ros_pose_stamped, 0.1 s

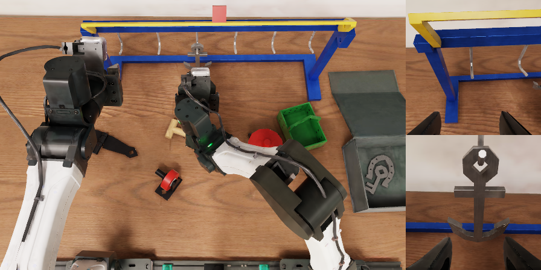R 465 45 144, 98 2 -22, 3 -100 1, 42. L 404 232 291, 86 -4 -51, -4 -100 1, 45. Camera 42 35 898, 34 -1 -94, 0 -100 0
right_pose: {position: {x: 0.4646, y: 0.0452, z: 0.1436}, orientation: {x: -0.780, y: -0.013, z: -0.626, w: 0.005}}
right_gripper: {position: 0.0422}
left_pose: {position: {x: 0.4037, y: 0.2318, z: 0.2906}, orientation: {x: 0.868, y: -0.015, z: 0.497, w: 0.013}}
left_gripper: {position: 0.0455}

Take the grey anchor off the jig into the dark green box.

right_pose: {position: {x: 0.4708, y: 0.0441, z: 0.1486}, orientation: {x: -0.776, y: -0.003, z: -0.631, w: 0.004}}
right_gripper: {position: 0.0417}
left_pose: {position: {x: 0.4038, y: 0.2319, z: 0.2905}, orientation: {x: 0.868, y: -0.015, z: 0.497, w: 0.013}}
left_gripper: {position: 0.0460}
